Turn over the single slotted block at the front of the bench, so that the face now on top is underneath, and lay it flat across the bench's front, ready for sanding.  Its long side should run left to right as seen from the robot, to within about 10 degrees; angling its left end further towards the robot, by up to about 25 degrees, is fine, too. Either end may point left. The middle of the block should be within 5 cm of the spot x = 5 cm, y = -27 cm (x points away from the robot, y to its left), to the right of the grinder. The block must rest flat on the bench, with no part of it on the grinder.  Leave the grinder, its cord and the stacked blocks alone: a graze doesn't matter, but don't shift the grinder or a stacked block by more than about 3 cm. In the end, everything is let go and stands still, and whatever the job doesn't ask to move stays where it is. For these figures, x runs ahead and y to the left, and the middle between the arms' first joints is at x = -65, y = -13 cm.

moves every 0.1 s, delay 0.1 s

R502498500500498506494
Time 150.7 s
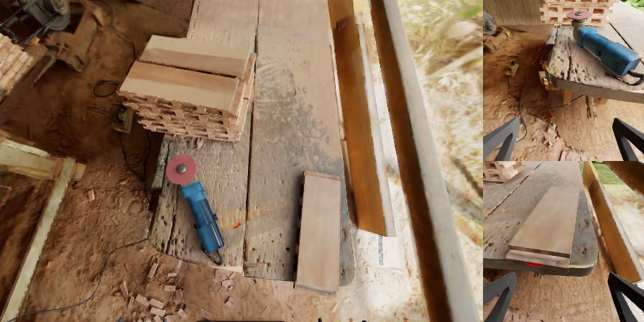C569 R558641205503538592600497498099e567637085 L441641205502537593600499498099e429638085

R503496501500497512494 L499497501
R511494504499496518485 L500497501
R515493506499494524489 L499497501
R518493512497494524488 L500498501
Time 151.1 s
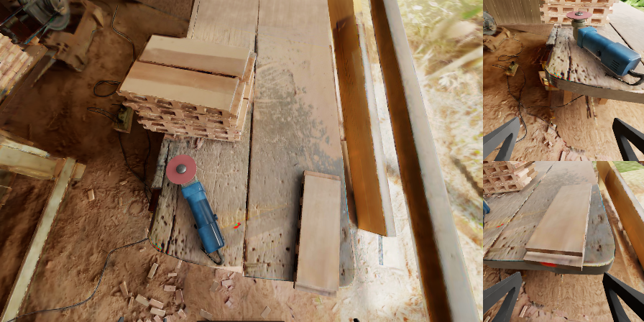C569 R556639205483537591596526507082e569637086 L441641205502537593600499498099e429638085

R516498514494494524495
R512502517492494523500
R510506519490494524500
R508515525487494523500
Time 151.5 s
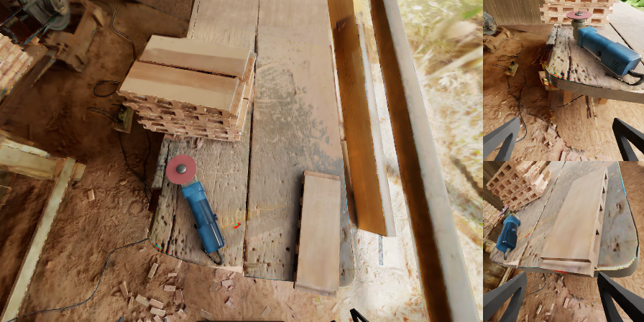C569 R557639209458536583579561513076e573635093 L441641205502537593600499498099e429638085

R508523530486494522500
R501520523491497513500
R496516513496501503500
R480509503
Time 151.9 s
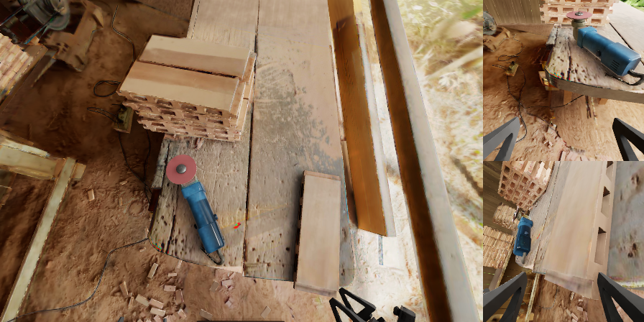C569 R558644218447536577565575509076e574635103 L441641205502537593600499498099e429638085

R468505502
R459501502
R460498502
R463498503
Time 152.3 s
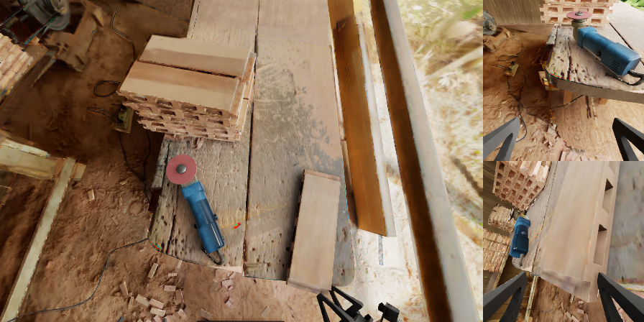C569 R548646219448538577565575507076e569636104 L441641205502537593600499498099e429638085

R464498504
R474498503
R484497502
R502494504499498505500
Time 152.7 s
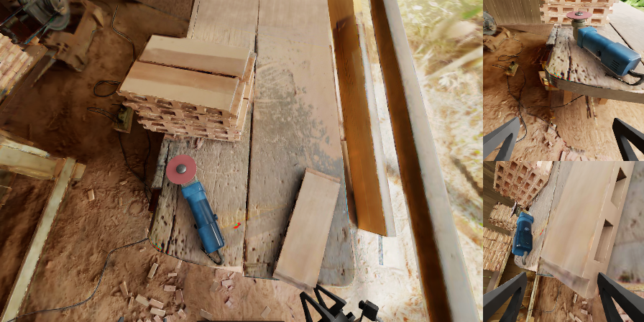C569 R541647219448537577565576507076e565637105 L441641205502537593600499498099e429638085

R511491505497498508500
R528488513495499514500
R544488520492499518500
R549493531490500517500
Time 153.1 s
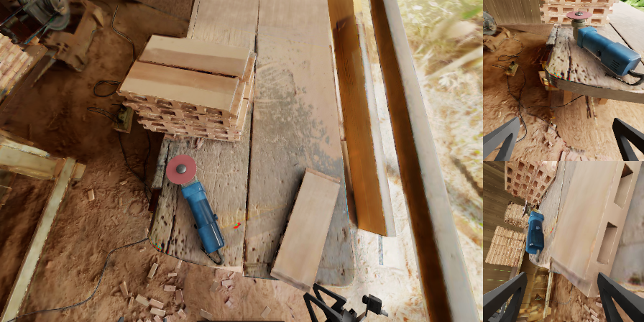C569 R545643221436532570549587505076e567634111 L441641205502537593600499498099e429638085

R542497538490500516500
R528501542490498515500
R524504544490498514500
R518504536492500511500
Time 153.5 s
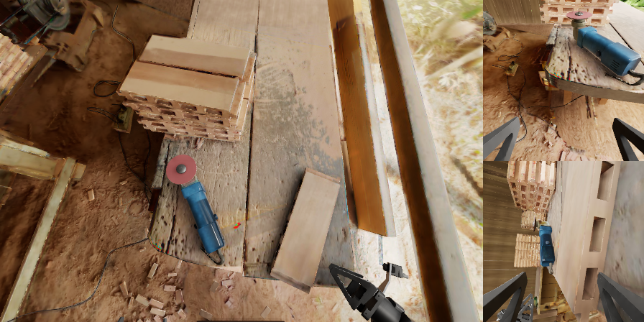C569 R556641237428526564530595496076e574627127 L441641205502537593600499498099e429638085

R514505527493501507500
R507506512496500504500
R505505504497500502500
R505500501
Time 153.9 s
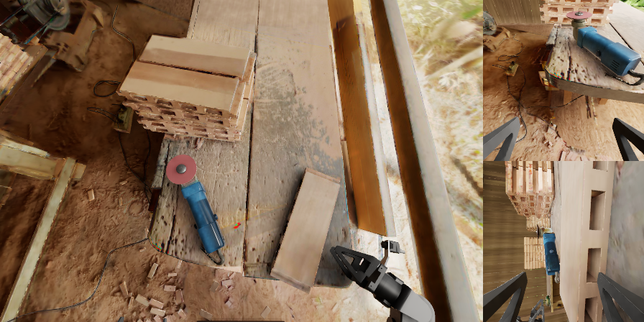C569 R558642243426525562525596490076e576621137 L441641205502537593600499498099e429638085

R505498502
R505498502
R505498502
R504497502
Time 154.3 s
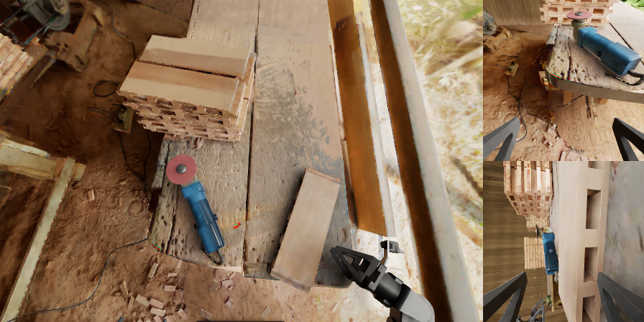C569 R559643243426525562525596490076e576621137 L441641205502537593600499498099e429638085

R502497501
hold
hold
hold
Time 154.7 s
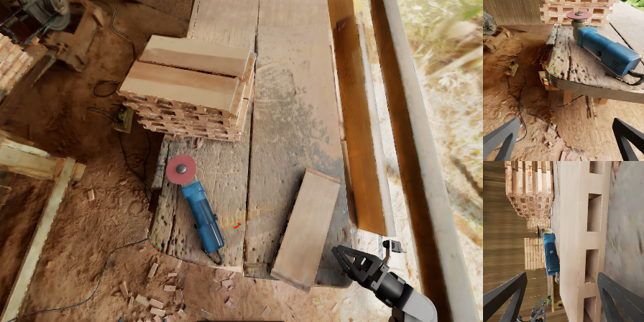C569 R560642243426525563524596490076e577620138 L441641205502537593600499498099e429638085

R494503503500499500500
R489506506500497500500
R483507510
R480507510
R483505506
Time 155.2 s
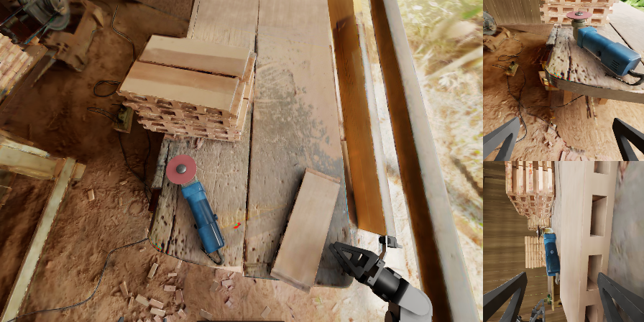C569 R558642247425524562524597491076e577619141 L441641205502537593600499498099e429638085

R480507504
R479506505
R480505505
R481504504
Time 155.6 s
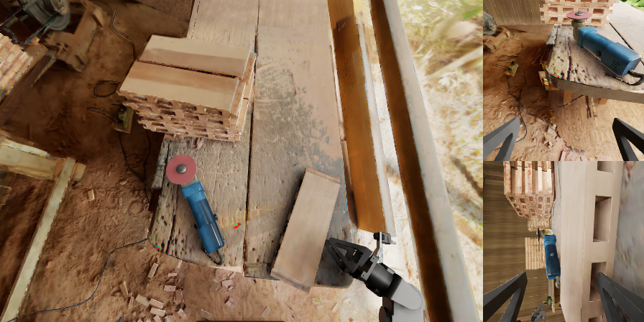C569 R555643248425524562524597491076e576618143 L441641205502537593600499498099e429638085

R484504503
R483505503
R482505503
R482504503
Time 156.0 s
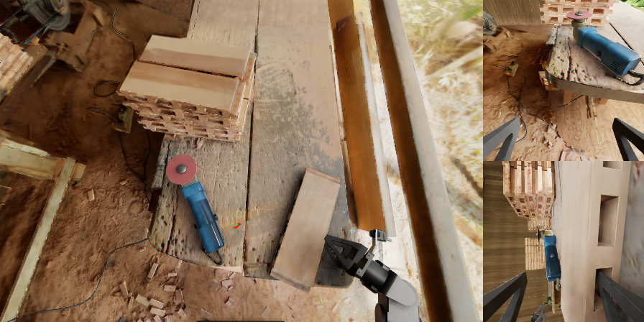C569 R553643250425524562524597491076e575617144 L441641205502537593600499498099e429638085

R484504501499498500460
R487504500499498500460
R488502500500498500460
R489500501501499500460
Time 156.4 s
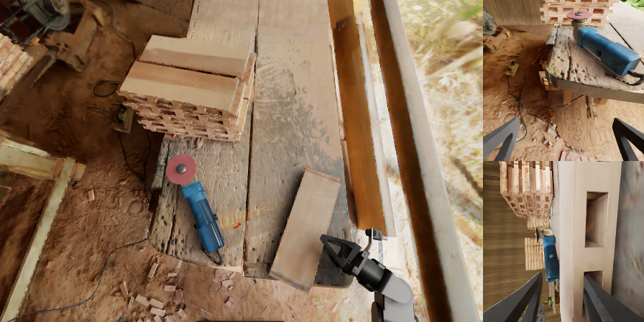C569 R552645250425525562523597490027e574617145 L441641205502537593600499498099e429638085

R489499501500499500473
R489499501500498500490
R490499501501498499490
R492501501500499500490
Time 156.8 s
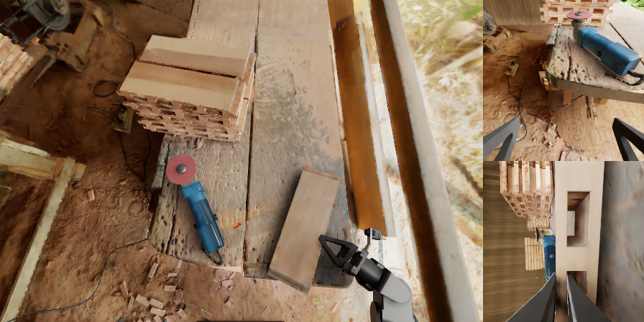C569 R550644250425524561523597491010e574617145 L441641205502537593600499498099e429638085

R494501500
R498501499
hold
R499502499
